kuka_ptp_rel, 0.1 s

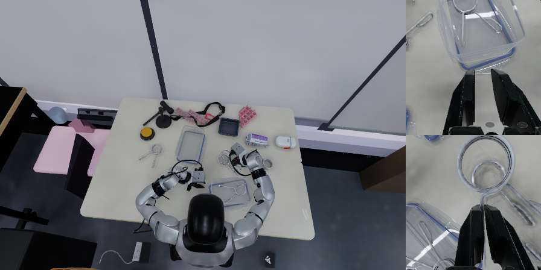R joints -73 -45 46 32 33 59 55, 374 -123 85, 23 51 -83, 75 -64 -18, 5. L joints -49 50 -33 -24 -23 49 -66, 234 23 105, -7 -70 -71, -99 10 0, 18. Camera -98 10 1175, 49 3 -87, 6 -100 1

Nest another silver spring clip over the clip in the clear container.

R: PTP_REL {A1 0.35, A2 -3.29, A3 -0.07, A4 -7.20, A5 1.30, A6 3.58, A7 0.56}
R: GRIP(0.0)
